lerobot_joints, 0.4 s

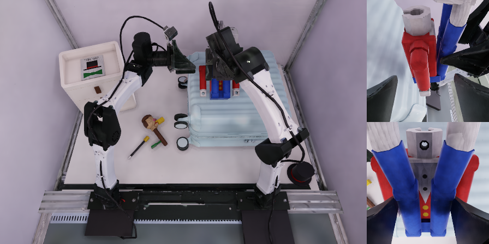R joints 34 105 137 -78 25 23, 365 -129 378, 76 0 -65, 1 -100 1, 67. L joints -20 119 109 10 70 -54, 415 -27 359, 0 -100 0, -57 0 82, 76. Camera -198 -24 971, 52 4 -85, 1 -100 -4
{"right_j1.pos": 34.0, "right_j2.pos": 105.3, "right_j3.pos": 136.7, "right_j4.pos": -77.9, "right_j5.pos": 25.4, "right_j6.pos": 23.4, "right_grip.pos": 79, "left_j1.pos": -20.1, "left_j2.pos": 119.5, "left_j3.pos": 108.6, "left_j4.pos": 9.6, "left_j5.pos": 69.5, "left_j6.pos": -54.4, "left_grip.pos": 89}

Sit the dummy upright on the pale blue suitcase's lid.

{"right_j1.pos": 34.0, "right_j2.pos": 105.3, "right_j3.pos": 136.7, "right_j4.pos": -78.0, "right_j5.pos": 25.3, "right_j6.pos": 23.4, "right_grip.pos": 31, "left_j1.pos": -23.0, "left_j2.pos": 122.2, "left_j3.pos": 109.0, "left_j4.pos": 15.0, "left_j5.pos": 66.5, "left_j6.pos": -58.7, "left_grip.pos": 90}
